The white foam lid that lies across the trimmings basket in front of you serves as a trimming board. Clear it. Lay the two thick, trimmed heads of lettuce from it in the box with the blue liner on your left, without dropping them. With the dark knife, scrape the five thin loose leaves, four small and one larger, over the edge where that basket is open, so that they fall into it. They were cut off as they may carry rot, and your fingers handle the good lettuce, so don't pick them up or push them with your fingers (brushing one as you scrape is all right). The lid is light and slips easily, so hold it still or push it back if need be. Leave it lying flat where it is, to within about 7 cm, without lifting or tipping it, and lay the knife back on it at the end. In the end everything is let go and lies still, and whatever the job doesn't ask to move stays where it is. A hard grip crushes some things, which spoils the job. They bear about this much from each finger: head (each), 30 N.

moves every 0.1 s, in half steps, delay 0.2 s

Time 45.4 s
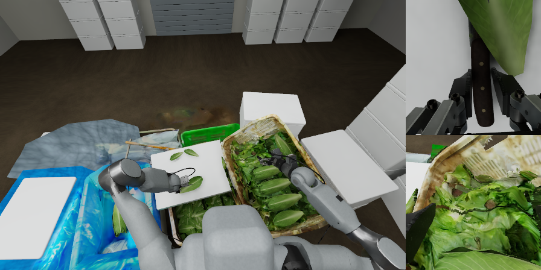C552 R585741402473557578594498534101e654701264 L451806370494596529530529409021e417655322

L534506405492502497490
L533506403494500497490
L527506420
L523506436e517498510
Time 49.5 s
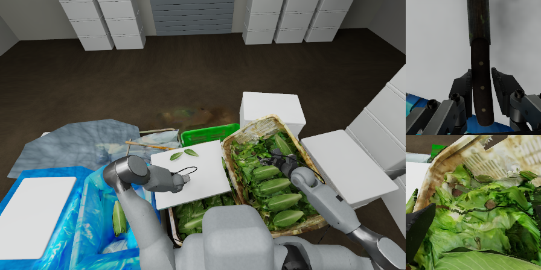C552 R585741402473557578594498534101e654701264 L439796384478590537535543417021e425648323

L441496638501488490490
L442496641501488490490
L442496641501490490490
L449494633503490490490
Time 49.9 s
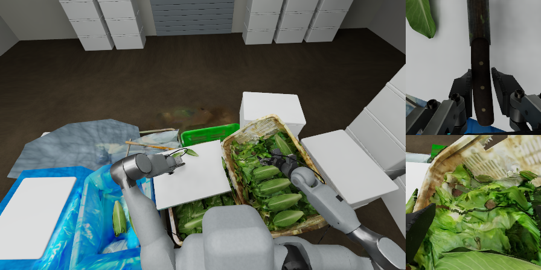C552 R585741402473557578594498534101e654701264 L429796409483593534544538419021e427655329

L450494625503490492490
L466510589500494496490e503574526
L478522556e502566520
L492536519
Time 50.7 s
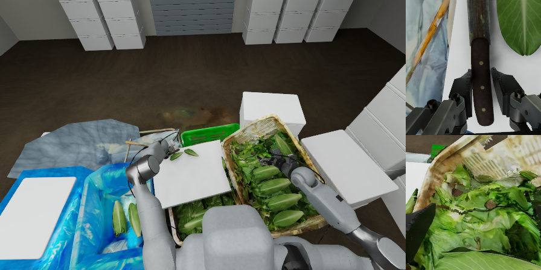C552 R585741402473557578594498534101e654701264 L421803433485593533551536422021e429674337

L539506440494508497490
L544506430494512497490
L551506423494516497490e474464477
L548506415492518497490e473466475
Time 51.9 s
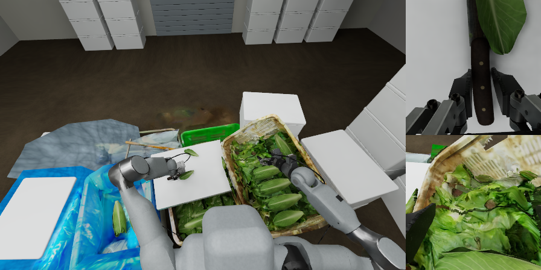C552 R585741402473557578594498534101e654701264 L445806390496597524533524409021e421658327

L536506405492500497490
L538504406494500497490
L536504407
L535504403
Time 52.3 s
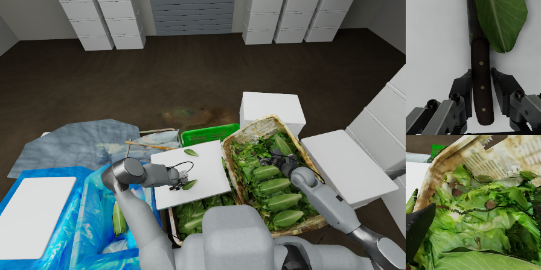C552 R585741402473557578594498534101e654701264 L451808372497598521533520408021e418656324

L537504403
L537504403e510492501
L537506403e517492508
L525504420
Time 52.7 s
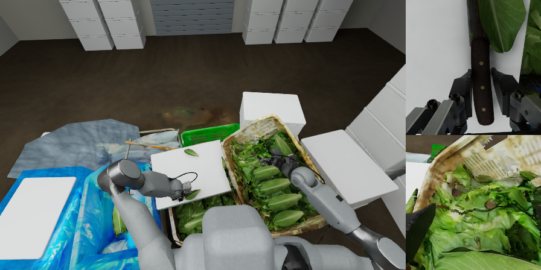C552 R585741402473557578594498534101e654701264 L458808355498598521534520408021e416655322

L519504440
L509502469
L506502485e510496503
Le510494503
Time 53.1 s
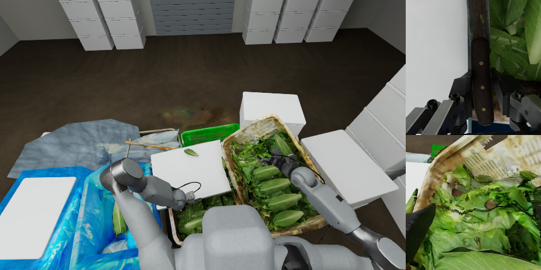C552 R585741402473557578594498534101e654701264 L461809344498598520533519408021e418655323

hold
hold
hold
hold
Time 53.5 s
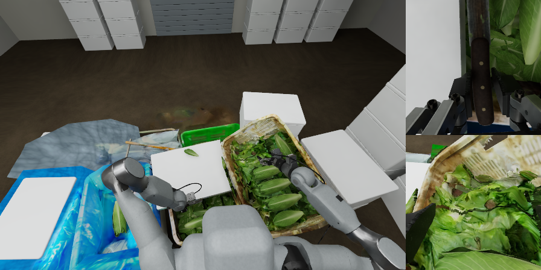C552 R585741402473557578594498534101e654701264 L462809343498598520533519408021e419654323

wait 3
L499488512498502500490
L497474526498504502490
L494460574506512503490
L495454606510518503490e531454491
L491464636516520502490e532472501
L488478648518522502490
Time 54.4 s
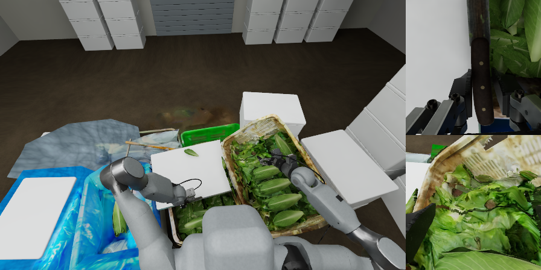C552 R585741402473557578594498534101e654701264 L462803353499598520526520405021e422649322

L484488647518522502490
L486490647520522502490
L486490645520522502490e498532520
L486490643518522502490e494540521
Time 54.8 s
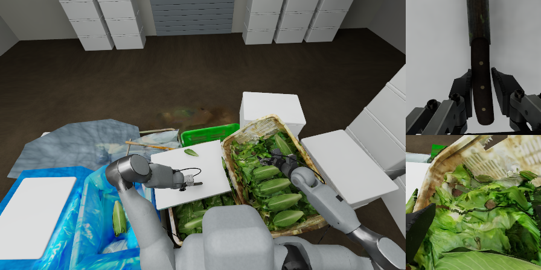C552 R585741402473557578594498534101e654701264 L460799382503595533509532406021e426649324

L490488646518520500490
L490488648518522502490
L490488648518522502490
L490488650520522502490e499564528
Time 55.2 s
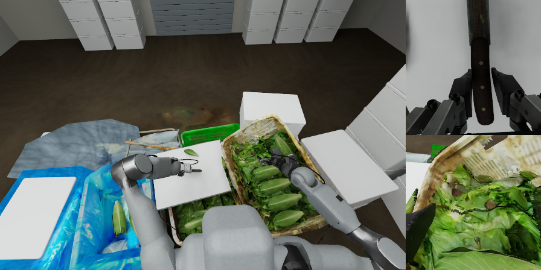C552 R585741402473557578594498534101e654701264 L458797409509590542493543410021e427656329

L488488650520522502490e495576528
L490488648518520498490
L488486646518520500490
L487486641520520502490
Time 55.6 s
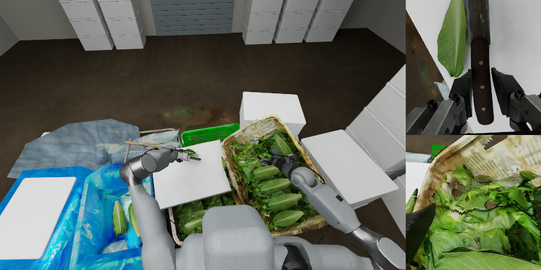C552 R585741402473557578594498534101e654701264 L458795437517584551478553418021e429669335

L488496609516514502490e520594522
L485508579512508503490e515586514
L494524540506504501490
L494536515504500502490
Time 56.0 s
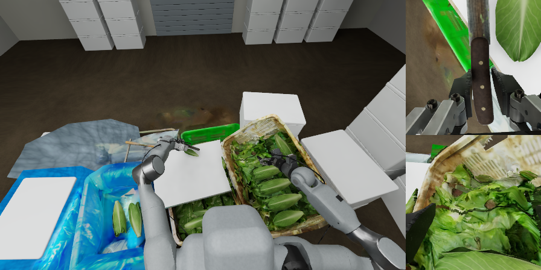C552 R585741402473557578594498534101e654701264 L456795459522579557468561427021e434684340

L493534491
L492526479
L483514456498498502490
L474506441496494502490
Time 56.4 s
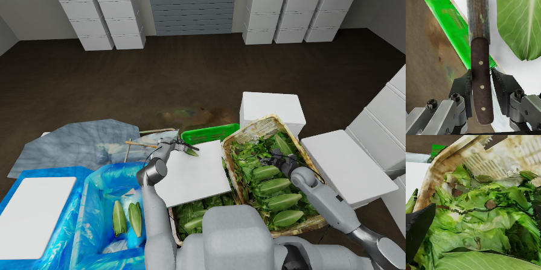C552 R585741402473557578594498534101e654701264 L455801459522579558467562429021e433689340

L472506427490486503490e445452474
L475508419486478502490e447456472
L486506410484470498490
L489506402482466498490
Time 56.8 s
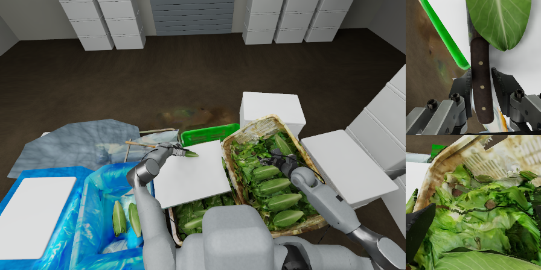C552 R585741402473557578594498534101e654701264 L447802446513582556474557422021e426681336

L493506399480466498490
L497506397482466498490
L503504398482466496490
L509506396483466494490e461488472
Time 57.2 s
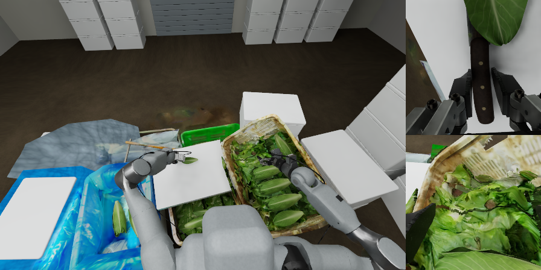C552 R585741402473557578594498534101e654701264 L444804427500588547496547412021e418674331

L515504401487470495490e461492472
L525504402489474495490
L531504403489482495490
L532504407489488495490
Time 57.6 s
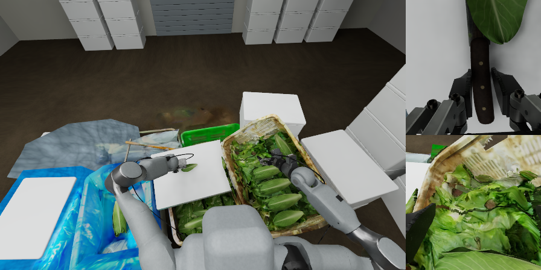C552 R585741402473557578594498534101e654701264 L444805406492593537519537409021e412670326

L530506407489494495490e495474487
L532506407489498495490e503468490
L526506406488500497490
L524508406488500497490
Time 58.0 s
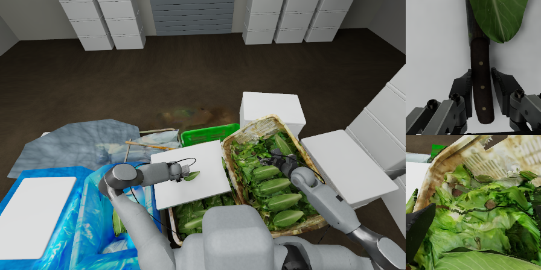C552 R585741402473557578594498534101e654701264 L450806388494596529526529408021e409667323

L527508404488500497490e503478492
L528506405488500497490e510474497
L526504406494502499490
L524506406
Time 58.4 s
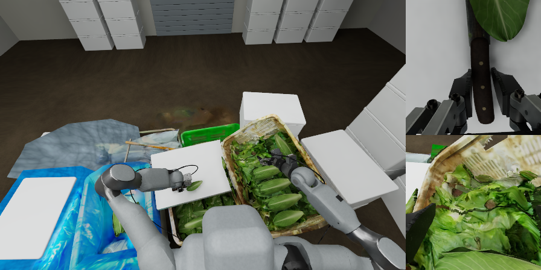C552 R585741402473557578594498534101e654701264 L456808370496598521527522406021e409664321

L527508398e504490498
L529508399e515486508
L523504422
L517504439
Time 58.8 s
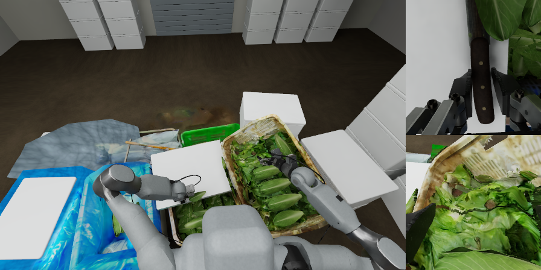C552 R585741402473557578594498534101e654701264 L460809352496598522527522406021e409662320

L509502469e517488508
L504502484e519486508
hold
hold
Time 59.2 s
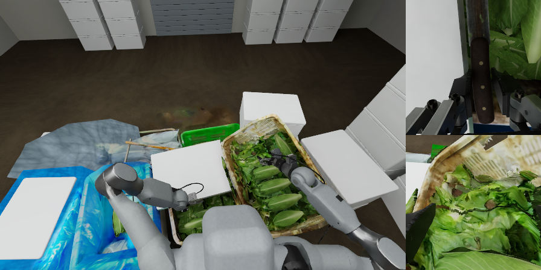C552 R585741402473557578594498534101e654701264 L463809345497598520526521406021e411661321

hold
hold
L498492514496500500490
L497486526494500497490
L491478567492500497490e540452504
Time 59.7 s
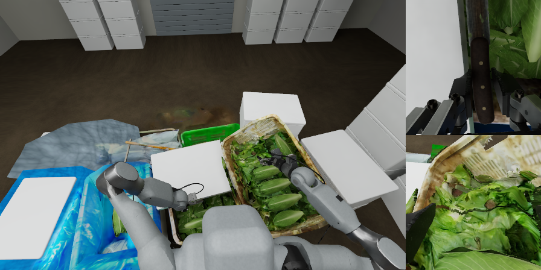C552 R585741402473557578594498534101e654701264 L463809344497598518526518405021e413659322

L486478593489498495490e553452512
L475482622490498497490
L473492620490498495490
L482504589494498495490
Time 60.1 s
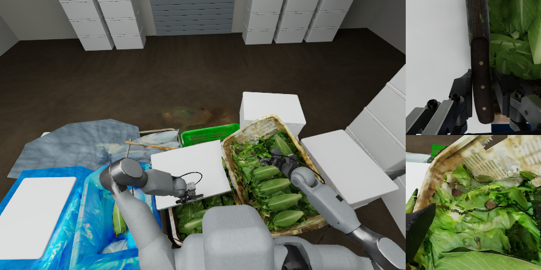C552 R585741402473557578594498534101e654701264 L461805358501600509527509404021e419654323

L486512559498498498490
L495520524498500498490e516514518
L499522512500500496490e513512513
L496516502
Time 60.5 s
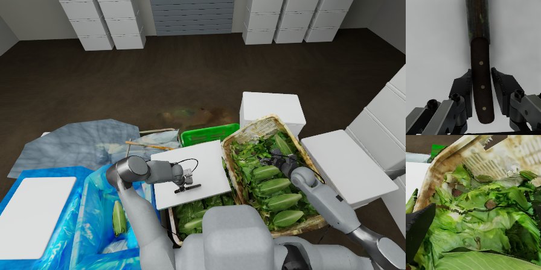C552 R585741402473557578594498534101e654701264 L459807371504600506528505404021e422655326

L494508499
hold
hold
hold
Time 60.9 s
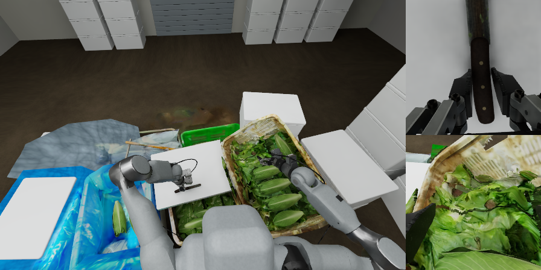C552 R585741402473557578594498534101e654701264 L459809371505600507528505404021e424656328

hold
L500500498500500500525
L500500498500500500525
L500500500500500500522
L500500500498500500507
hold
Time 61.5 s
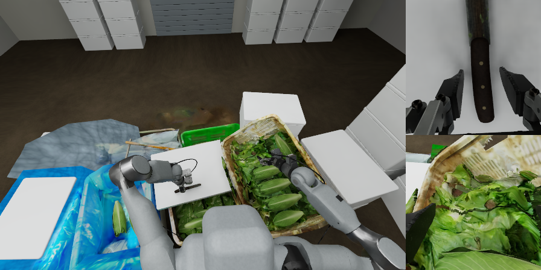C552 R585741402473557578594498534101e654701264 L459809371505600507528505404044e424656328

hold
hold
hold
L500484500
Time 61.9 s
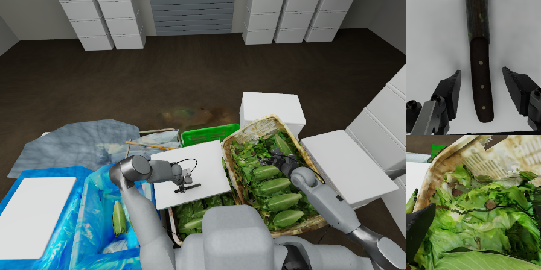C552 R585741402473557578594498534101e654701264 L459809371505600506528504404044e423655327

L500468500
L487434495
L473408487
L457396485
L452398483
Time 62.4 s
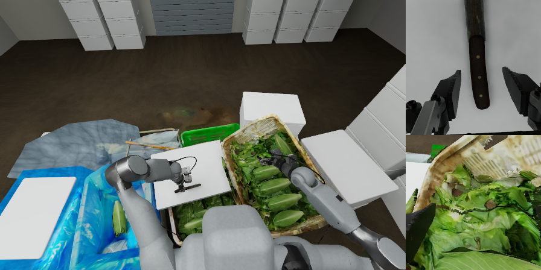C552 R585741402473557578594498534101e654701264 L457797370505600505528504404044e422649321

L461426486
L475450491
L487478493
L494492497
